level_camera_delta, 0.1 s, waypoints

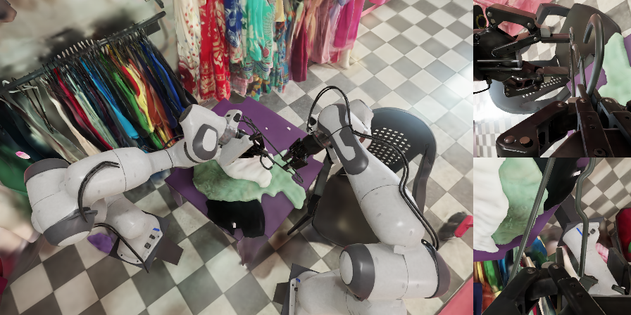R 186 943 429, -65 72 -26, -9 -41 -91, 49. L 105 909 455, 77 64 -9, -64 73 -25, 7. Camera 1292, 0 90 43, 100 0 0

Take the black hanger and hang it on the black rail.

R526470512499500501501 L498499501501501500493
